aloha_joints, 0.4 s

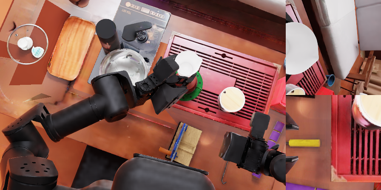R joints 9 -70 41 -121 -111 28 -56, 222 -289 87, 10 -2 -99, -11 -99 1, 45. L joints -14 30 -51 -111 41 33 17, 443 -47 197, 66 -59 -47, -64 -76 5, 73. Camera 156 37 1252, 15 3 -99, 21 -98 0
[-0.236, 0.516, -0.883, -1.932, 0.714, 0.572, 0.290, 0.70, 0.148, -1.224, 0.708, -2.116, -1.931, 0.491, -0.981, 0.43]

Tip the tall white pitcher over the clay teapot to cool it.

[0.108, 0.585, -0.558, -2.130, 0.642, 0.541, 0.207, 0.31, 0.148, -1.224, 0.708, -2.116, -1.931, 0.491, -0.981, 0.44]
